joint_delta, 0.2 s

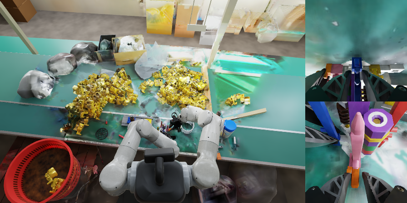R joints 2 -67 -66 -63 67 -22 39, 435 -143 21, -10 49 -86, 98 20 0, 23. L joints 6 -110 52 -84 21 49 -62, 385 -77 37, 69 14 -71, -19 98 2, 18. Camera -119 31 1310, 54 -2 -84, -5 -100 -1

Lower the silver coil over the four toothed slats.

L490491510499478507516499
